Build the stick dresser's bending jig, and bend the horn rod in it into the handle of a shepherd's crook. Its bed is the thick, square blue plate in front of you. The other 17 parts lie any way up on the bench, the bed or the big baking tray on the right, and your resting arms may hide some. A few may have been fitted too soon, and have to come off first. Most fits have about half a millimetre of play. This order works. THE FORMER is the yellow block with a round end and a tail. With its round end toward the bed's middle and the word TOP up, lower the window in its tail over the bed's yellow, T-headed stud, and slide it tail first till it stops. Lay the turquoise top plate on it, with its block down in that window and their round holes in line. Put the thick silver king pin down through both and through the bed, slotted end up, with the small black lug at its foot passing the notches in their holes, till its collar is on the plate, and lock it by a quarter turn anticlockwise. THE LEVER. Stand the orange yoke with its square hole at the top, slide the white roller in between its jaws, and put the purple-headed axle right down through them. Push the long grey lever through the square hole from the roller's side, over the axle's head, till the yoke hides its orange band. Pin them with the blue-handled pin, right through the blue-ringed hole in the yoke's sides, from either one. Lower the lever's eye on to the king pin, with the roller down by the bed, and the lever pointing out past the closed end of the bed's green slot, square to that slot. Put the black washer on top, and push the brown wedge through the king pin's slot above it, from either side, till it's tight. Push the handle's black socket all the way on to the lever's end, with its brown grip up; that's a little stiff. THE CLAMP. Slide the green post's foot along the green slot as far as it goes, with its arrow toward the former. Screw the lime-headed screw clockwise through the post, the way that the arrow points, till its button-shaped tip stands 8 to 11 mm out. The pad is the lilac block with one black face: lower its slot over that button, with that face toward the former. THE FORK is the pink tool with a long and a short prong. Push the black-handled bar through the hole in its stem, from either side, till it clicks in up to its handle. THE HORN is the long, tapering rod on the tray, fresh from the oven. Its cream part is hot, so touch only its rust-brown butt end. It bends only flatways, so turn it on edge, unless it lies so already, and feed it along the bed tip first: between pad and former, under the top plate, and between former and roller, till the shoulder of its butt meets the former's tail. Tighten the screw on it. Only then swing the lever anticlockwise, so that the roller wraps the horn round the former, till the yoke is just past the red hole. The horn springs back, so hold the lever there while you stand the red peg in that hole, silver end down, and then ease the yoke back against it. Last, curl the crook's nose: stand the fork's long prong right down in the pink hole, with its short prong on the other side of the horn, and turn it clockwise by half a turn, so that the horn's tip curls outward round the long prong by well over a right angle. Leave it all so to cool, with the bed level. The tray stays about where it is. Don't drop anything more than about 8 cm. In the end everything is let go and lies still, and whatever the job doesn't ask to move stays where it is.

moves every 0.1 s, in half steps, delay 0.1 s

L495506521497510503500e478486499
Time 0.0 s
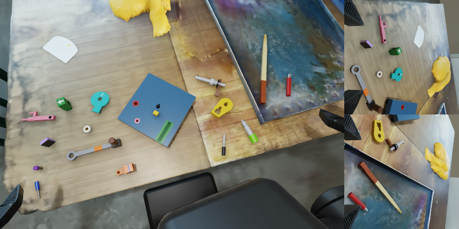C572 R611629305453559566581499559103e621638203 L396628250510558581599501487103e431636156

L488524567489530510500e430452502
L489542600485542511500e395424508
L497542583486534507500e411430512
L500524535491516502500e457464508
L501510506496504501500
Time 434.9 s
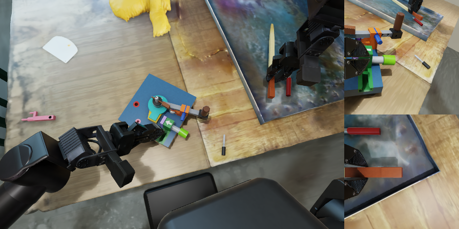C572 R593656337499600499402499518018e592539284 L493652286572561532466572439002e394605198

R504426509
R503454507
R503482507
R502498500
hold
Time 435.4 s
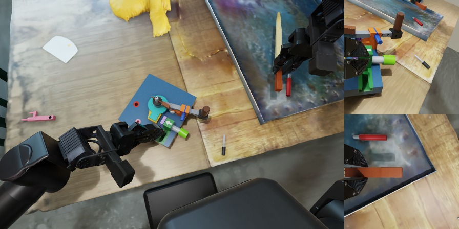C572 R593647338499600500402499518018e592534281 L493652286572561532466572439002e394605198

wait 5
R506496501e502498499
R518490502504504499490e512494491
R536482504508508500490e527486480
R549476501510512500490e542482469
R562472500512516501490e555480457
R569470496514520503490e568482448
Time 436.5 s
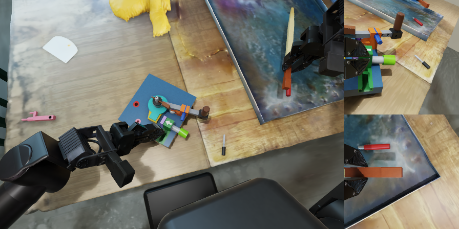C572 R603642338500600506403498526018e600532275 L493652286572561532466572439002e394605198

R572472490515522506490e577484436
R567478485516522510490e585492427
R556488480518522512490e588502420
R540500477517522514490e592514415
R518510475516520520490e594530415
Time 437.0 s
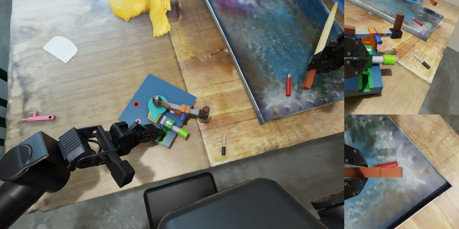C572 R619639334496598520411487544018e620532258 L493652286572561532466572439002e394605198

R493518478515516524490e590548420
R465526484513512524490e585564427
R434526493513508526490e578578440
R403522502514502528490e569590452
R379512509514496528490e557596468
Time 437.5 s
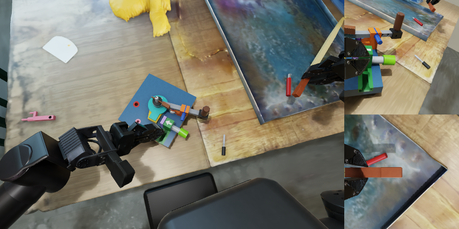C572 R610646331480593532421466550018e639547243 L493652286572561532466572439002e394605198

R354500511514490528490e544600486
R339482514514486526490e532600503
R327466511515482524490e520594519
R326450507518478521490e509584533
R328438497519476517490e500574543
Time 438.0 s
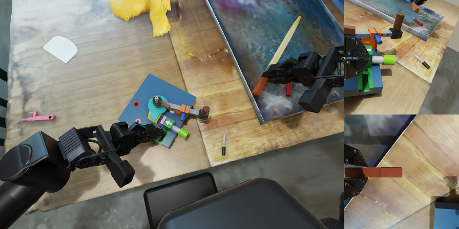C572 R571642332458583538425445536018e647570244 L493652286572561532466572439002e394605198

R334430488520474513490e490562551
R345424478520474511490e483548556
R361424472519474508490e479534557
R379428466519476505490e477524554
R399436466518478502490e476514550
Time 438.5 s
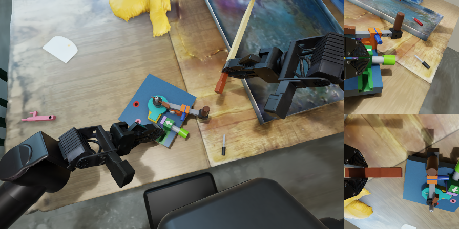C572 R536626327445573539424436512018e644582256 L493652286572561532466572439002e394605198

R416446464516482502490e478506542
R437456471514486501490e482502533
R454468475510488500490e486500524
R474482488506494499490e491498514
R489490495e496500507
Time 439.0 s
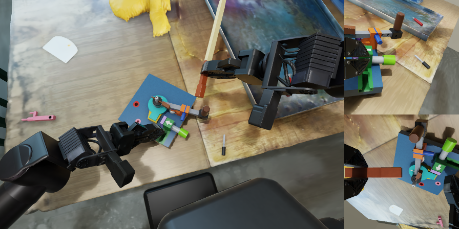C572 R522617320440570539424436498018e640583264 L493652286572561532466572439002e394605198

R494496499
hold
hold
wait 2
R498500501e500502500
R489508502503498503490e500508502
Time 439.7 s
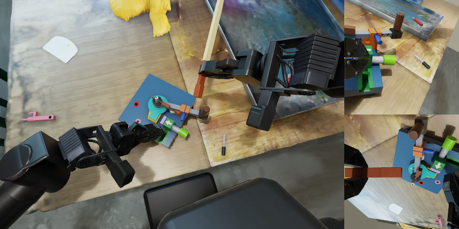C572 R521617320440569540424436497018e639584265 L493652286572561532466572439002e394605198

R478516505504498507490e497516505
R467526502506496510490e492524508
R459530501507494512490e489534512
R452534495509494514490e489544510
R448532492510494519490e488552506
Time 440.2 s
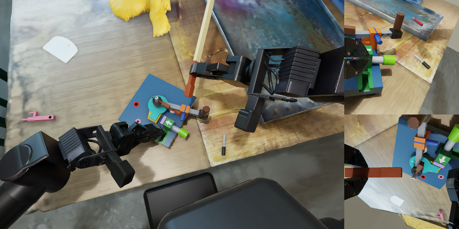C572 R513621322433559544430429488018e637591266 L493652286572561532466572439002e394605198

R446528485510494521490e487558501
R449522482511496525490e489562495
R452514478512496527490e491566486
R461510474510498527490e491566477
R469502476510500529490e492564471
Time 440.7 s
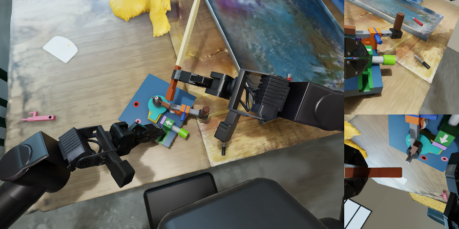C572 R500623319420536548448418475018e635605264 L493652286572561532466572439002e394605198

R479496477510502527490e496558466
R489494479509502525490e496552462
R494490482507502522490e498544463
R501492488507504516490e499534467
R502494490506504512490e500526473
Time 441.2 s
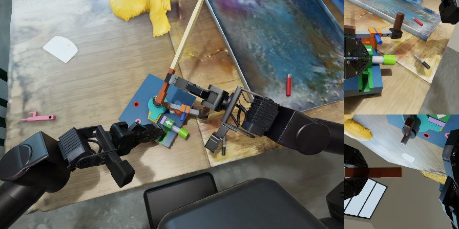C572 R497620316416514552465412467018e634616257 L493652286572561532466572439002e394605198

R502496492502502509490e500516482
R501500496e500506492
hold
hold
hold
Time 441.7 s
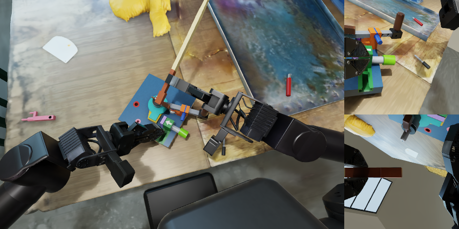C572 R497619315416510553468411467018e634619254 L493652286572561532466572439002e394605198

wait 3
L500500500500500500535
L500500500500500500535
L500500500500500500527
L500500500500500500510
hold
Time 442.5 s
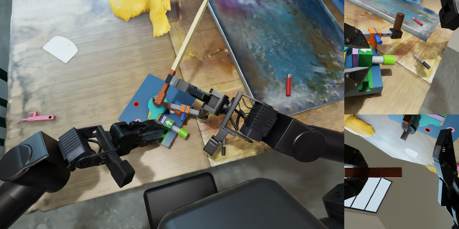C572 R497619315416510553468411467018e634619254 L493652286572561532466572439036e394606198

hold
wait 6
L506496499499498498500e500502500
L521484499496498489500e504512499
L542464495496496474500e507524496
L555446494492492463500e513534489
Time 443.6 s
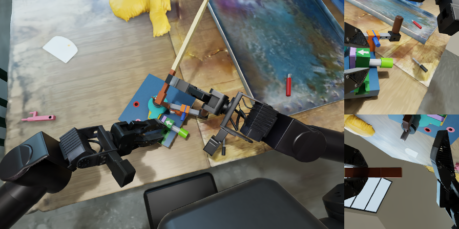C572 R497619315416510553468411467018e634619254 L497648286576555533474573437036e395608197

L559434493488488454500e517542481
L554422496486484447500e520550474
L539418501482480444500e525552463
L519418508481476442500e529552453
L494424515479472442500e534548444
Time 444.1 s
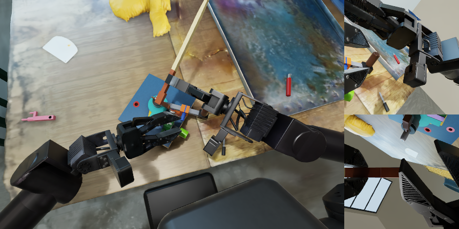C572 R497619315416510553468411467018e634619254 L507627287588521542518567428036e400618190

L473436520476470445500e535542438
L456452521477470449500e536534434
L444466522477468456500e534526432
L440480519478470462500e531516435
L443490514480476471500e527508445
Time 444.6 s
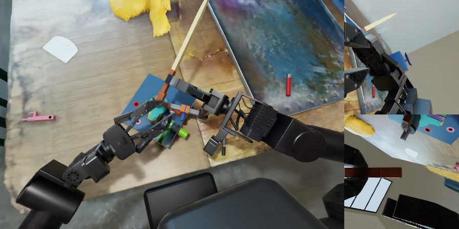C572 R497619315416510553468411467018e634619254 L496614293577495563560536429036e407626177

L455500508484482480500e520504457
L470500503493488488500e513502472
L487502501497494495500e507500487
hold
hold
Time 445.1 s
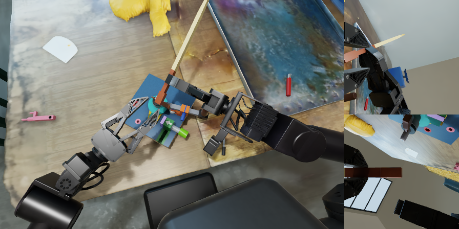C572 R497619315416510553468411467018e634619254 L489614294571492570570525433036e412628169

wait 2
L497510505497494487500e514512495
L492538517487478458500e543538481
L492570517478468437500e569554469
L503572505479474448500e564544472
L508542500489488477500e532522487
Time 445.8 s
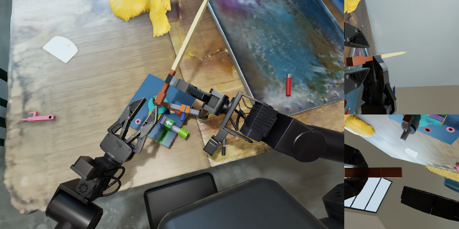C572 R497619315416510553468411467018e634619254 L487623297552480583584493446036e418633166

L504512499497498495500
hold
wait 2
L505500503
L508498508
L512498511
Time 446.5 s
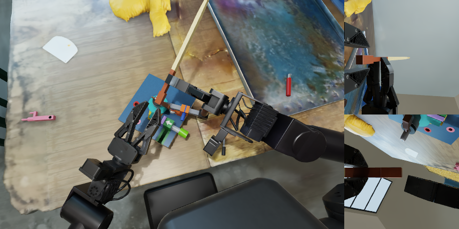C572 R497619315416510553468411467018e634619254 L488625298551480584584490447036e422636166

L512498511
L512498511
L510498511498498500500
L507498506
L507494504
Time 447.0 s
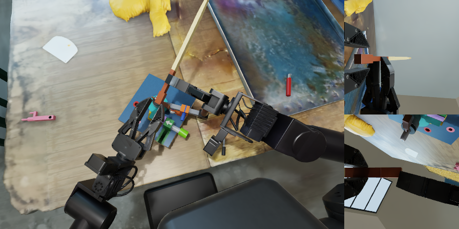C572 R497619315416510553468411467018e634619254 L490624300550481585585490448036e423638168

L506498508
L506496508
L504498507
L504498507
L504498507
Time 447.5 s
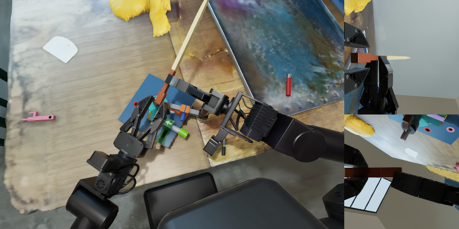C572 R497619315416510553468411467018e634619254 L492624302550481584585490448036e424639169

L505498505
L505498505
L505500505
L503500505
L501500504
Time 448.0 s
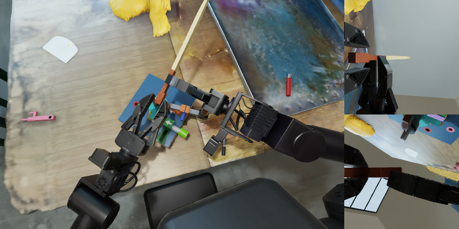C572 R497619315416510553468411467018e634619254 L492624303550480584585490448036e424641171

L503500505
L503500505
L503498503
L503498505
L505498505
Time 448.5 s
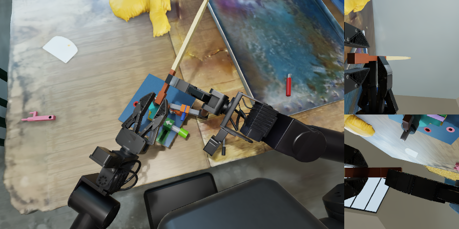C572 R497619315416510553468411467018e634619254 L493623304550481585585490448036e425641172

L505498505
L503500505
hold
hold
hold
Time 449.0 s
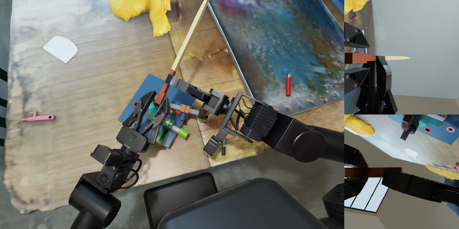C572 R497619315416510553468411467018e634619254 L493623305550480584585490448036e425642173

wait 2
L502500500500500502464
L502500500500500502464
L500498498502502500473
L500498500500500500482
L500500500500500500482
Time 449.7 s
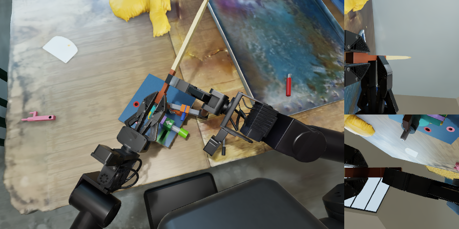C572 R497619315416510553468411466018e634619254 L494623305550481584585490448019e425642173

L500500500500500500482
hold
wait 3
R500500500500500498522
R500500500500500498522
R500498500500500500519
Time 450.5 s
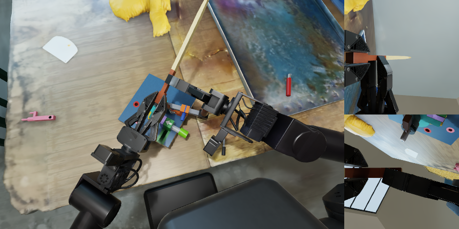C572 R497619315416511553468411467031e634619254 L494623305550481584585490448019e425642173

R500498500500500502508
hold
hold
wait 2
R507498497
R512498493
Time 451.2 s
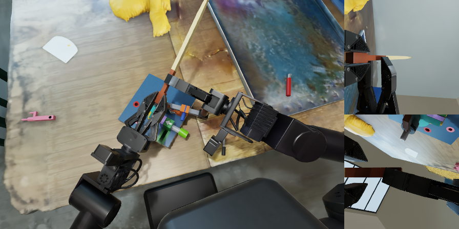C572 R498619315416510553468411467039e634618254 L494623305550481584585490448019e425642173

R510496492
R508498492
R508498494
R508500494
R508498494
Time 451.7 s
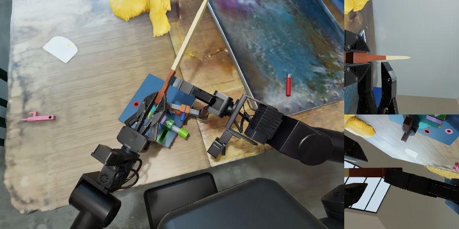C572 R500619313416510553468411467039e637615253 L494623305550481584585490448019e425642173

R508498494
R508498494
R505500497
R505486495
R508474494
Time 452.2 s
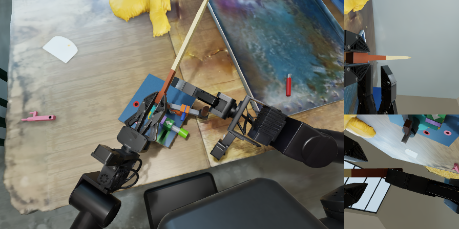C572 R502618312416510553468411467039e639612252 L494623305550481584585490448019e425642173

R505478495
R502492499
hold
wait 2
L490502489e502494484
L470508462500500498490e504480449
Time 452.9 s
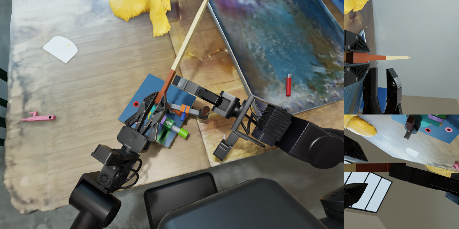C572 R503615311416510553468411467039e640609253 L493623304550480584585491447019e425641170

L454518440e506464423
L463526446e504464431
L482520473e502480466
L496510491
hold
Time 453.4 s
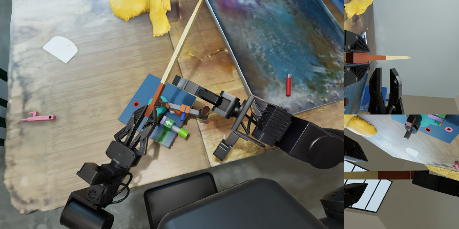C572 R503615311416510553468411467039e640609253 L486625295550480584585490448019e426636160

hold
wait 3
L496504499e503500497
L489512493500496500490e505496489
L474524488496492499490e504486476
L464538477492492500490e504476466
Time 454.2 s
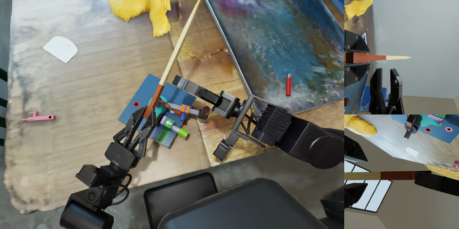C572 R503615311416510553468411467039e640609253 L484627294548480585586489449019e426634157

L454550469491490502490e504466456
L446560457489488504490e504456448
L441566445486488505490e503446443
L438568432484488507490e501436441
L438570422484490509490e501426443
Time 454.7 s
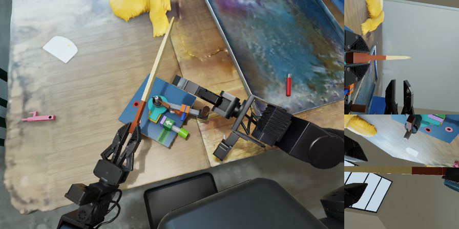C572 R503615311416510553468411467039e640609253 L470638283539487591591489459019e427623146

L438566412483490510490e500418447
L440562404483492510490e497410450
L444554397481494512490e495404458
L449546392480498514490e494398466
L456534391482500514490e491396475
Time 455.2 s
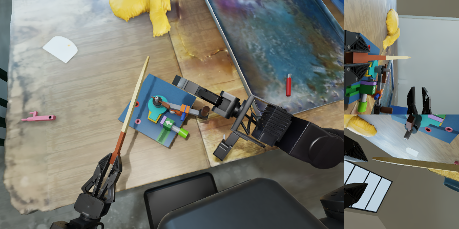C572 R503615311416510553468411467039e640609253 L455649260534501594594493466019e426602136

L461528392482502514490e487398487
L469518396483506512490e484398496
L476508400483508512490e485402505
L480500409483510510490e485408513
L485494416484512509490e483416519
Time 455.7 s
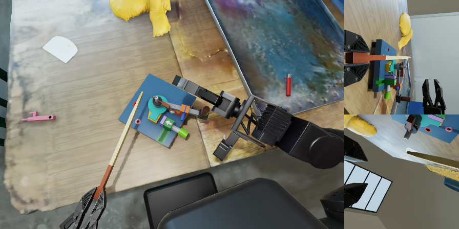C572 R503615311416510553468411467039e640609253 L448650236538515591592500461019e423580134

L488492427486512507490e482428523
L492490439488510506490e484440523
L496490448491510504490e486450524
L499490459491510504490e489460520
L501494469493508503490e492470517
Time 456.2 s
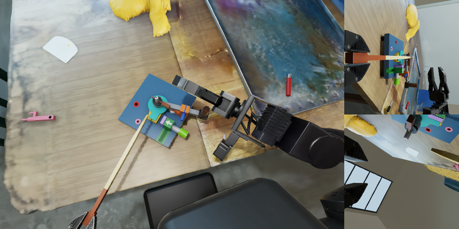C572 R503615311416510553468411467039e640609253 L445646223545524586588501453019e420566139

L500496482e495482511
L500502490e497494505
L501502496
hold
hold
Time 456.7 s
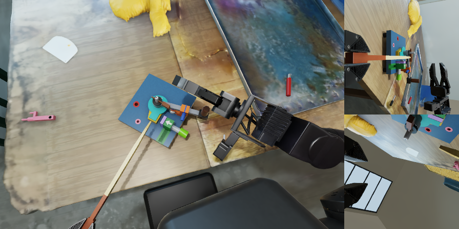C572 R503615311416510553468411467039e640609253 L446645221547525585588500452019e418563141

hold
L510510521e490504506
L533522563498500501490e476514517
L546516574e471518520
L531500542e483510512
L510498511
hold
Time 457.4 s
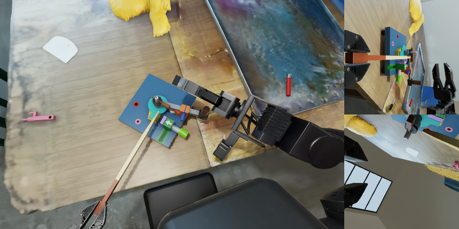C572 R503615311416510553468411467039e640609253 L451649231547527584588500452019e414565144

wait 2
L502506499
L505514497499502498490
L505518495
L507518496499500496490
L505516497
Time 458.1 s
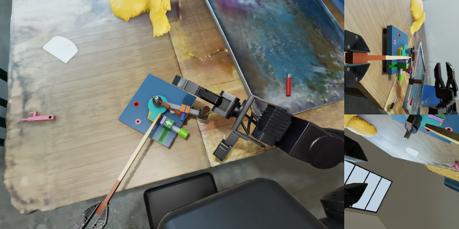C572 R503615311416510553468411467039e640609253 L452652230547527584587499451019e413568144

L502516499
L500516500
L500516500
L502510500
L502510500
